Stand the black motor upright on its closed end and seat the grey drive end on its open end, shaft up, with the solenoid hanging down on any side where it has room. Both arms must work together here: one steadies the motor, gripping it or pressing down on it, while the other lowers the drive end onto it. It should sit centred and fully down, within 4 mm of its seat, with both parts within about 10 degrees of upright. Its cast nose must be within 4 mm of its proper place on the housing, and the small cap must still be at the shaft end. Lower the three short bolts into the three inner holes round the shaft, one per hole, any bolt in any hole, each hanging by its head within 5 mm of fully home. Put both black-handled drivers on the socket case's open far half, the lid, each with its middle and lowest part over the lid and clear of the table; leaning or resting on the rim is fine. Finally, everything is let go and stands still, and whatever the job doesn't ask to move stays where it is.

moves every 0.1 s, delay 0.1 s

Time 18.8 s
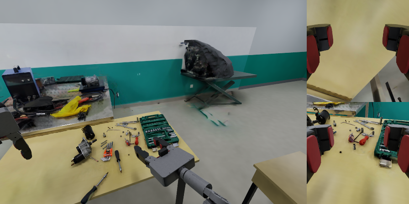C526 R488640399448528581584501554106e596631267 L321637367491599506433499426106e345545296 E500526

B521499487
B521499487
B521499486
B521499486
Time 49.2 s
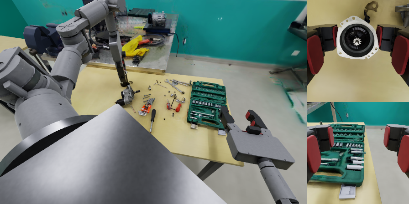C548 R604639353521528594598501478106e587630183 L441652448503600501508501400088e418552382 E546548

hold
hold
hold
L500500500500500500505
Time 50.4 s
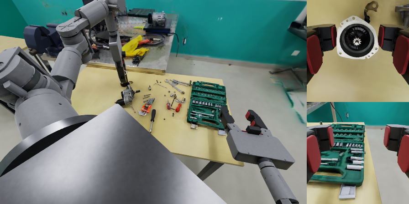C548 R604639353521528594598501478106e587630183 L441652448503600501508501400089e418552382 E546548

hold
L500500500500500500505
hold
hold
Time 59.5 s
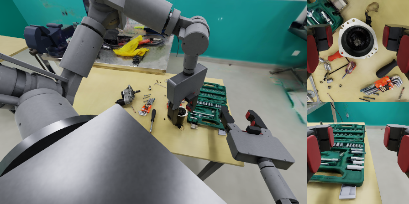C548 R604639353521528594598501478106e587630183 L535648358506600503415506447106e463518361 E546548

L497470501
L489470508499495500500
L482469515499489499500
L489482509499492499500
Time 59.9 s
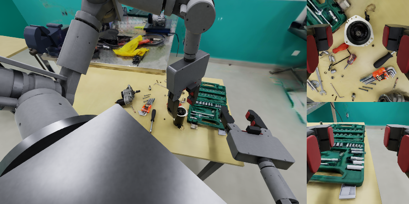C548 R604639353521528594598501478106e587630183 L532635360507600502418507443106e459513360 E546548

L497495503
hold
hold
L499502499e497502503
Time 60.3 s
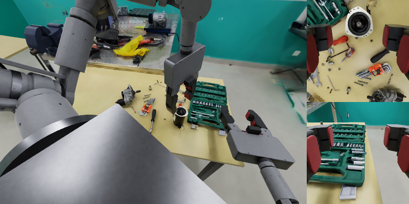C548 R604639353521528594598501478106e587630183 L530631362507600502421507439106e455511361 E546548

L496505499497498499500e492510512
L493508500495495498500e484522524
L490512505493491497500e477534532
L486515514492488496500e468545536
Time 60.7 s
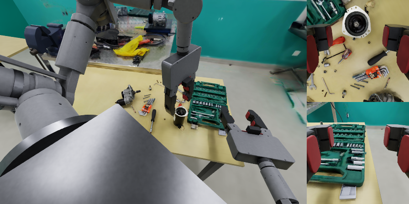C548 R604639353521528594598501478106e587630183 L529634362509600497424505435106e450518367 E546548

L480517524492483496500e459553535
L472519536494479496500e452556529
L461522549495474496500e443558521
L449523560497471497500e439555511
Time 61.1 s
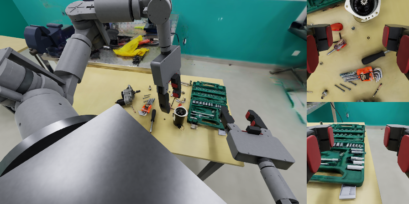C548 R604639353521528594598501478106e587630183 L519641374517598491445502416106e432539380 E546548

L437523565500469499500e437549501
L427519565502468501500e440539493
L422517559503470502500e445530487
L425512550503474502500e453521485
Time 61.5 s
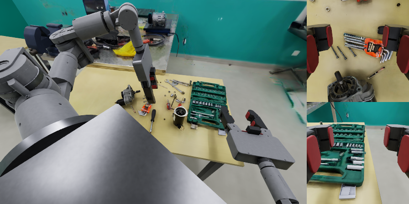C548 R604639353521528594598501478106e587630183 L492650401521598500488503401106e408558380 E546548

L439507536503481503500e466513487
L462504520502489503500e481506492
L485502507501496501500e493502497
L497500501
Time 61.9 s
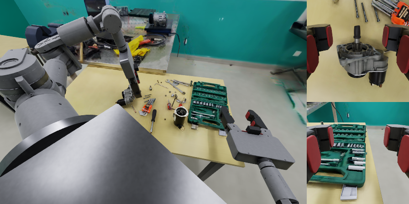C548 R604639353521528594598501478106e587630183 L470653414516598509511507401106e395564376 E546548

hold
hold
hold
R482502497501497500500e496502494
R435506488502493501500e482508481
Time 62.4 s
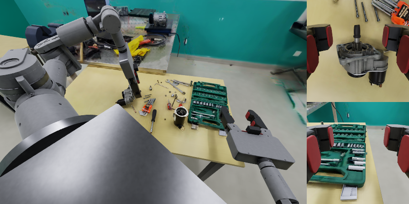C548 R603638353520528594598500479106e585630182 L470653414516598509511507401106e394564376 E546548

R386505475504488503500e466513469
R362494464506485506500e458512462
R373483461506487508500e461507464
R417483472504492506500e473503477
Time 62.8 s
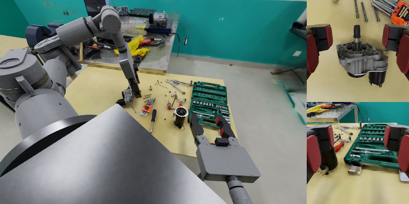C548 R555637342501522598600508497106e574634171 L470653414516598509511507401106e394564376 E546548

R468492488501497503500e489500491
R496498497
hold
hold
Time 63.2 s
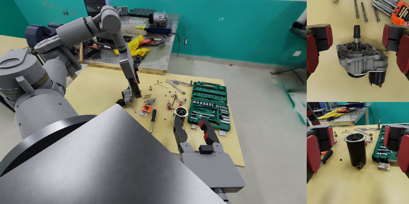C548 R540634336496520598599513502106e568635166 L470653414516598509511507401106e394564376 E546548

hold
R500511504500500497500e496500500
R495538509499499493500e487500500
R484559509497497490500e480499500
R480554504496497492500e483499501
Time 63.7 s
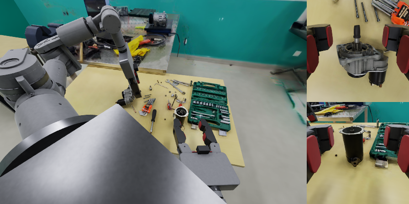C548 R541641339497520598600507502106e566635166 L470653414516598509511507401106e394564376 E546548

R488524501498498497500e492499501
R497503500
hold
hold
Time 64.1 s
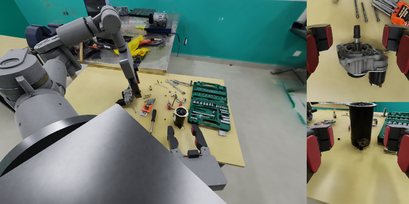C548 R534656339495524597600501505106e561635166 L470653414516598509511507401106e394564376 E546548

hold
R500499505 L500503501500500500490
R501500510 L499506501500500499490
R501500512500500500494 L499507501500500499493
R500500512500500500494 L498507501500500500494
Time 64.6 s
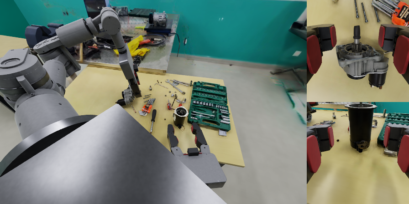C548 R535655342495524597600500505098e562634168 L470654414517598509512507401092e393565375 E546548

R500500512 L499507501500500500496
R500500512e510498515 L499507501500500499489
R500500512500500500494e512498516 L499507501499501499505
R503500512 L498507501499501499488
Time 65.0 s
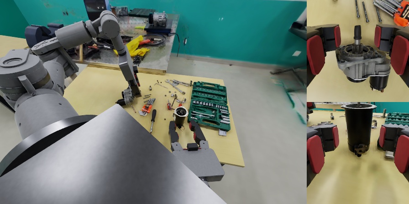C548 R535656347495524597600501505088e563634173 L470657414518598509512507401070e392565374 E546548

R501499507500500500511 L499504501
R500500506500500500494 L499504501500500500496
R500500508 L499505501500500500487
R500500507500500500511e509498511 L499504500
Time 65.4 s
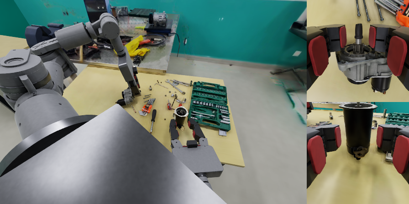C548 R536656350495525597600501505081e564633177 L469659415519598508512506401055e391566374 E546548

R500499507500500500495e512497511 L499502500500500499508
R502499508 L498501500
R500500506500500500513 L497501500
R500500505 L499501500500500500507
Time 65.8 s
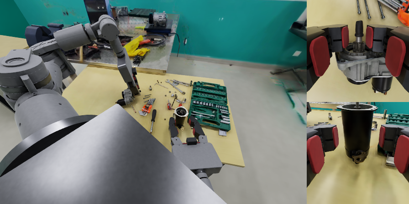C548 R536657353495525597600500505088e567632181 L468660415520598508512506401049e389566373 E546548

R500500505 L499501500
R500500504e510497508 L498501500500500500495
R499499504500500500494e512497509
R501499504 L499500500500500500511
